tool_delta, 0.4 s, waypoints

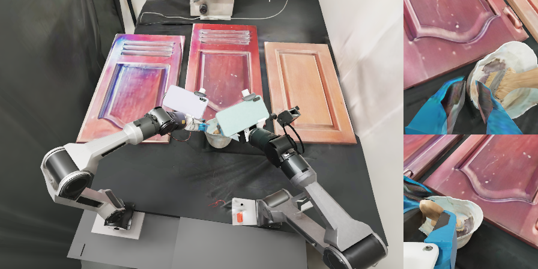R 82 715 436, -33 65 69, 90 0 44, 25. L 11 782 482, 45 76 46, 84 -19 -50, 8. Camera 883, -1 88 48, 100 1 0

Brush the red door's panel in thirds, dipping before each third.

R555501448499503500475 L500500500500500500498
